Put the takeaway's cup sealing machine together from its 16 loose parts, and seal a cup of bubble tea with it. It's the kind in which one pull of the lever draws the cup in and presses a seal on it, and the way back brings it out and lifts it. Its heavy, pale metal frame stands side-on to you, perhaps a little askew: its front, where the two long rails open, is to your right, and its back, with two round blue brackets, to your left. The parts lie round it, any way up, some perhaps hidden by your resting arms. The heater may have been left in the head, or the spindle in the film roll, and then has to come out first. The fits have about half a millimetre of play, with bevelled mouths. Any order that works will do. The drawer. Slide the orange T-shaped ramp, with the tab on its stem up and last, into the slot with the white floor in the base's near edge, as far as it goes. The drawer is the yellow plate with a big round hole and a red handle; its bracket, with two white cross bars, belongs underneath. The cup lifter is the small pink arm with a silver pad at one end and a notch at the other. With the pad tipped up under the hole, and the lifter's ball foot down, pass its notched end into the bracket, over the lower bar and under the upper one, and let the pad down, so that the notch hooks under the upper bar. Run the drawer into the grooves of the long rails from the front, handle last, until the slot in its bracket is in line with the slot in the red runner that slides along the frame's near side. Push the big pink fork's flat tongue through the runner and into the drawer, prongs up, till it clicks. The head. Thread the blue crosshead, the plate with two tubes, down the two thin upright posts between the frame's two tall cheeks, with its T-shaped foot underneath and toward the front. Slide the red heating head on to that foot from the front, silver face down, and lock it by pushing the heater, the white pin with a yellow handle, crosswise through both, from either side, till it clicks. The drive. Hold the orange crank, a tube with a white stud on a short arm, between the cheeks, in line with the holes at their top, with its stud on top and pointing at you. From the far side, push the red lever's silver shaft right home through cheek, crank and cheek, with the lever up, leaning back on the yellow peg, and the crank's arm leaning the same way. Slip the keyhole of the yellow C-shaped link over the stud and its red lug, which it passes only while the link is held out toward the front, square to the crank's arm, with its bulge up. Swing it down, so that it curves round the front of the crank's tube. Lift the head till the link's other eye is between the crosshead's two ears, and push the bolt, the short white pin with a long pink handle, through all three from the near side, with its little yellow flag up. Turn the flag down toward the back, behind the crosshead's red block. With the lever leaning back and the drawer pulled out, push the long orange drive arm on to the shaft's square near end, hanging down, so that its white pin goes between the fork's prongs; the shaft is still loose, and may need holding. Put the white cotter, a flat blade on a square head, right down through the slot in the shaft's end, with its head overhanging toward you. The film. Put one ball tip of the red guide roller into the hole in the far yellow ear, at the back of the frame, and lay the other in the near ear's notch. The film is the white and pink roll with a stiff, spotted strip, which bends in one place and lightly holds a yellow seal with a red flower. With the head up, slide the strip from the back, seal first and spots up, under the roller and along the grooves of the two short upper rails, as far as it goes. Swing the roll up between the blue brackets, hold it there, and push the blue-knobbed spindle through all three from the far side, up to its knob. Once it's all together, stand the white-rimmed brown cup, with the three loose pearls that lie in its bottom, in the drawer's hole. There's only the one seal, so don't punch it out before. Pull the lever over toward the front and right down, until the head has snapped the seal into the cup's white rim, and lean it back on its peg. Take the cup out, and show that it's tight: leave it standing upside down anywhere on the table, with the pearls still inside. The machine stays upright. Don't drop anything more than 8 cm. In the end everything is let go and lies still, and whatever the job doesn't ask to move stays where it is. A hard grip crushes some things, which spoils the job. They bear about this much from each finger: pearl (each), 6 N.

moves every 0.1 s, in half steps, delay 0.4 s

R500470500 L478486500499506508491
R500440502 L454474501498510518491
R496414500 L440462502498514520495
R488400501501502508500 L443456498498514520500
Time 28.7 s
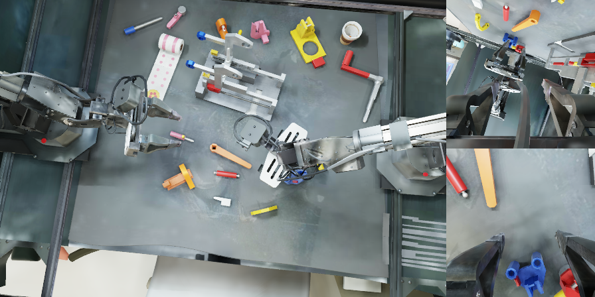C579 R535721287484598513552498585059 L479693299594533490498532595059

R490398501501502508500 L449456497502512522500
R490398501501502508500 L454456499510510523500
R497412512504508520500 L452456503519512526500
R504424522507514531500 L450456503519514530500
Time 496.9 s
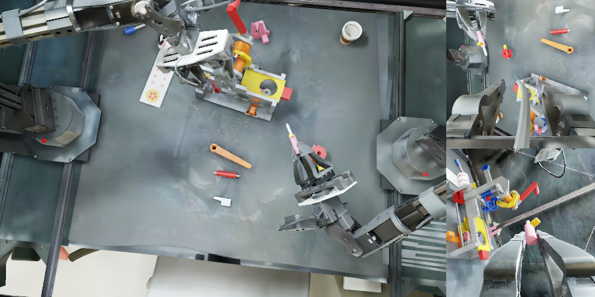C579 R544672288444494583532406515011 L503661316557576469422562507041

R569498503513480487490 L491498573492510483500
R548502499511486489490 L496508557491506489500
R548502501511486489490 L502506556491506487500
R559502504513484487490 L506504560490510485500
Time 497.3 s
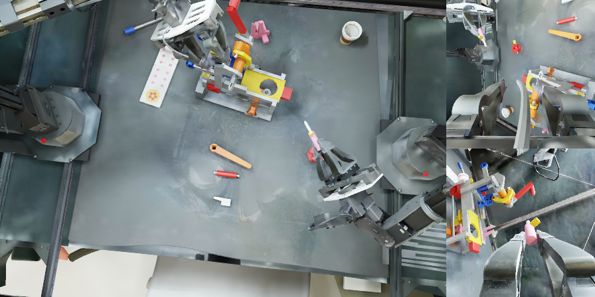C579 R553671289436493576527405514011 L501658326564568464430571510041

R569500503515480486490 L506500580490510481500
R548504501513486491490 L506504560491506487500
R522506500509494493490 L510506557490506485500
R506508501507500493490 L514504559492510479500
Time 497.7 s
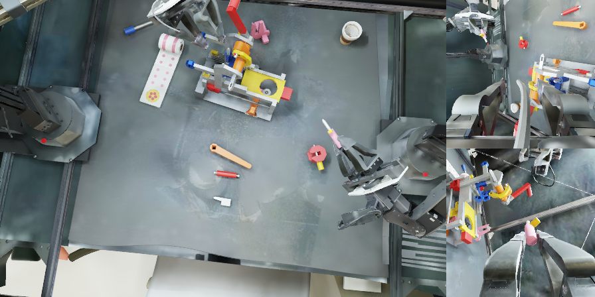C579 R563669290428493569521403513011 L500656337569560459438578511041

R502508498508500495490 L513506571492510479500
R502508496508500495490 L510506563490506483500
R502508496508500495490 L515510547492506485500
R499508494506500495490 L518512536493506487500
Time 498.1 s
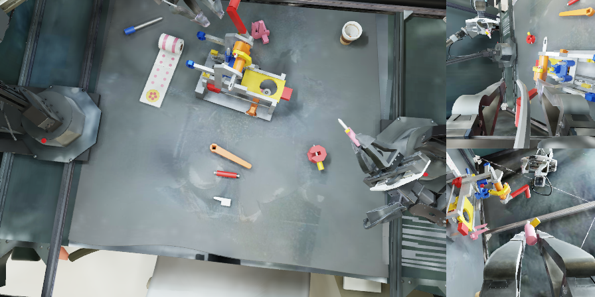C579 R569669291424494564518402512011 L500655348573551454448585511041

R499508494506500495490 L517514532493506487500
R500508496508500495490 L515514529493506489500
R499506494508500495490 L513514525493504491500
R499506494508500495490 L512510519495504492500
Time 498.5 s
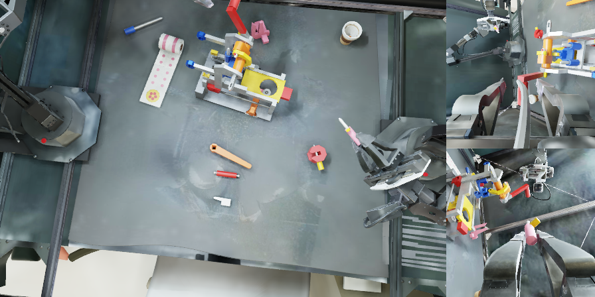C579 R569669291424494564518402511011 L501655357576543451457589511041

R499508494508500495490 L512510517495504492500
R499508494506500495490 L512510517495504492500
R500508496506500495490 L510512517495504492500
R499508494506500495490 L510510515495502492500
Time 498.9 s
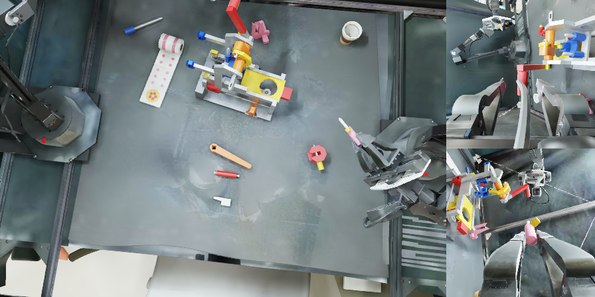C579 R569669291424494564518402511011 L502656361577538448462592510041

R500508496506500495490 L509508511495502494500
R499508494508500495490 L507508507
R499508494506500495490 L506508503
R500508496506500495490 L506506501
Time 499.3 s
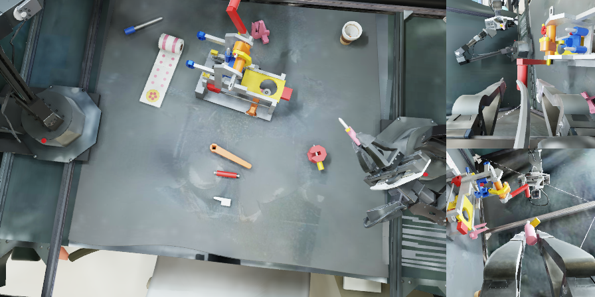C579 R569669291424494564518402511011 L503657364577534446465593510041

R499508494506500495490 L506508501
R499506494508500495490 L504506504
R499506494506500495490 L504506504
R499508494506500495490 L504508502
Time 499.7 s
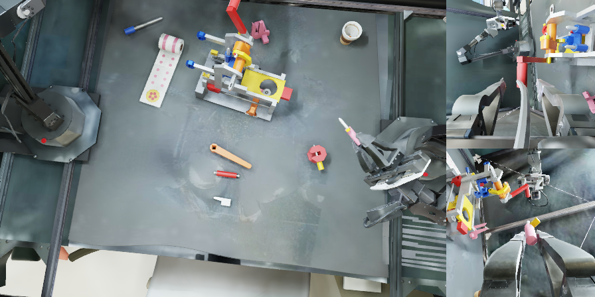C579 R569669291424494564518402511011 L504657364577534446466594510041

R499508494506500495490 L504506504
R499508494508500495490 L504506504
R499506494506500495490 L504508504
R499506494506500495490 L504506504
R499508494508500495490 L506508503
R499506494508498495490 L504506504
R499508494506500495490 L506506501
R499508494508500495490 L504508504
R499508494506500495490 L504508502
R499508492506498495490 L504508502
R499508494506500495490 L506508501
R499508494506500495490 L504508502
R499508492506498495490 L504508504
R499508494508500497490 L504508502
R499508492506500495490 L506508501
R499508494506500495490 L506506501
R499508494506500495490 L506506501
R499508494506498495490 L504508504
R499508494506498495490 L510510499
R499506494506500495490 L514510495
R499508492508500495490 L512510495
R499508492508500495490 L515510490
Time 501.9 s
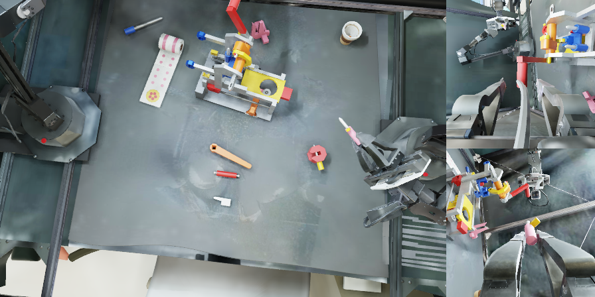C579 R569669291424494564518402511011 L504657364577533446466594509041

R497506492508498495490 L517512488
R499506492506500497490 L517512486
R499506494506500495490 L517512486
R499506494506500495490 L517516484
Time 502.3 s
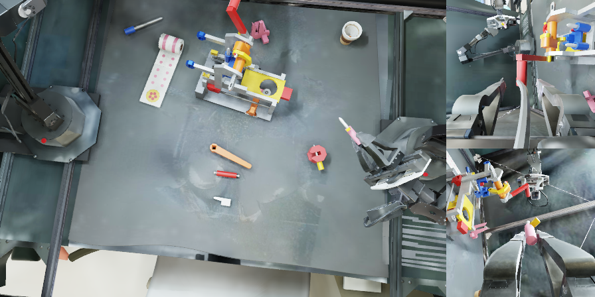C579 R569669291424494564517402511011 L504657365578533446466594509041

R499506494506500495490 L515514486
R499508494506500495490 L517514484
R499508494508500495490 L518518484
R499508494508500495490 L515518484
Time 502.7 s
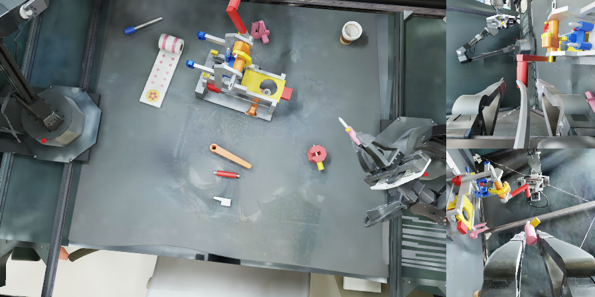C579 R569669291424494564518402511011 L506658364578533446467594509041

R499508494506500495490 L515516484
R499506492508500495490 L517518484
R499508492506500495490 L515518484
R499508494506500495490 L514518482
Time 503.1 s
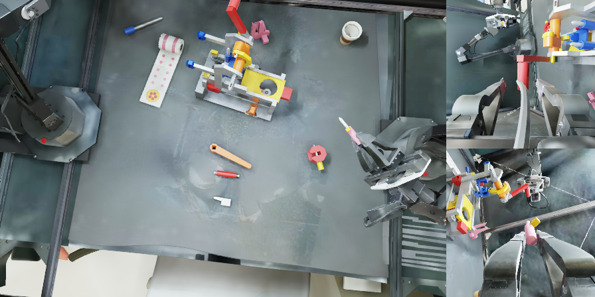C579 R569669291424494564518402511011 L508658363578533446467594510041

R499508494506500495490 L516520482
R499506492508500495490 L515518484
R499506492508500495490 L509516487
R499506494506500497490 L505514489
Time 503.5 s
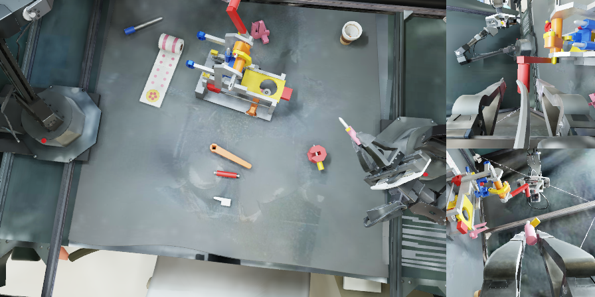C579 R569669291424494564517402511011 L510659362578533447467594510041

R499508492506500495490 L505514491
R499508492506500495490 L505514491
R499508492506500495490 L505514491
R497506492506498497490 L505514491
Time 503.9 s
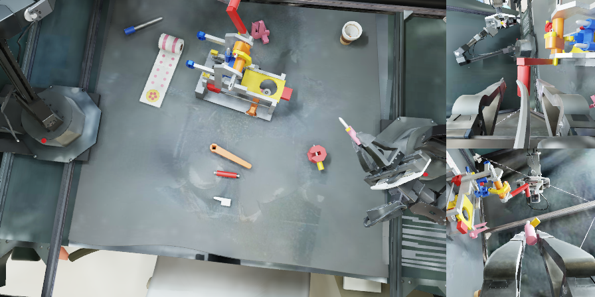C579 R569669291424494564517402511011 L511659361578533446467594510041

R499506492508500497490 L505516489
R499504494506498497490 L505512489
R499504494 L505514491
R500504496 L505514491
R500504496 L505514491
R500504496 L505514491
R500506496 L505514491
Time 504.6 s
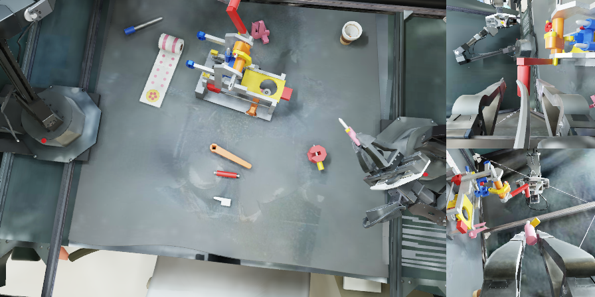C579 R569669291424493564517402510011 L511660361578533446467594509041

R500504496 L505514489
R500504496 L505514489
R500506496 L505514489
R500504496 L505512491
R500504496 L505514489
R500506496 L505514489
R500506496 L505514489
R499506494 L505514491
R500506496 L505514489
R500504496 L505514491
R500504496 L505514489
R498504496 L505512489
R500506496 L505514485496502502500
R500504496 L508516479494504505500
R500504496 L506518481496504504500
R500506496 L507516485
R500504496 L505514489
R500504496 L503512490
R500506496 L505514489
R500506496 L503514492
R500504498 L503512492
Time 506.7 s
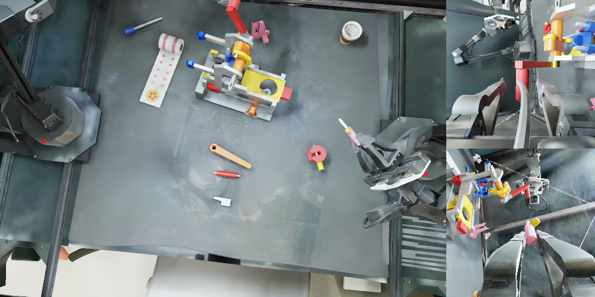C579 R569669291424493564517402510011 L512660359577534446466594510041

R500506498 L503514492
R500506496 L503512492
R500506496 L503512490
R500504496 L503512492
R500506496 L503512490
R500506498 L503514492
R500506496 L503512492
R500506496 L503512492
R500506496 L503514492
R500504496 L503512490
R500506498 L503514492
R500506498 L503514492
R500504496 L503514492
R498504496 L503514492
R500506496 L503512492
R500506496 L503512492
R500504498 L503514492
R500506496 L503512492
R500506498 L503506494
R500504498 L502504496
R500506496 L502504496
R500506498 L502504498498500500460
R500506498 L502504496498500500460
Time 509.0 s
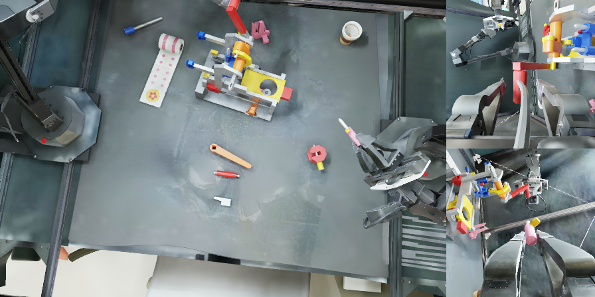C579 R569669291423493564517402510011 L512661359576534445465593509041

R500504496 L502504496498500500474
R500504496 L502508496498500500488
R500506496 L500506498498500500488
R500506496 L500506498500500500488
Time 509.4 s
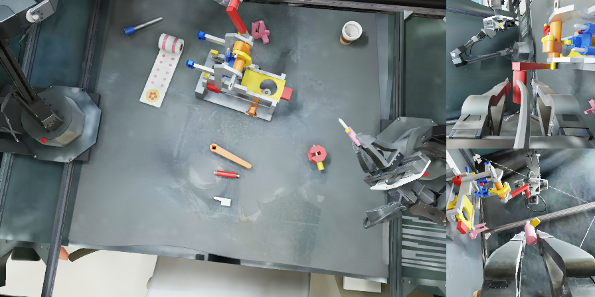C579 R569669291423493564517402510011 L512661359577533445466594509014

R500504496 L500506496
R500506498 L500506498
R500504498 L500506496
R500506498 L500506498
